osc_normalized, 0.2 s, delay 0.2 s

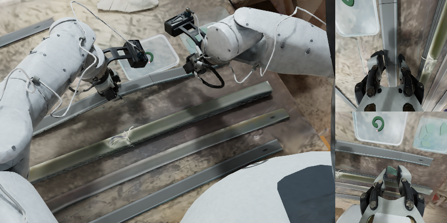R 488 -147 89, 34 9 -93, 25 -97 0, 27. L 510 62 46, 1 -34 -94, -100 -4 0, 34. Camera 70 195 859, 37 -27 -89, -39 -91 11

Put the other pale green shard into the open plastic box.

[0.114, -0.121, -0.007, 0.010, -0.002, -0.032, 0.68, -0.093, -0.003, 0.019, 0.000, 0.000, 0.000, 0.60]
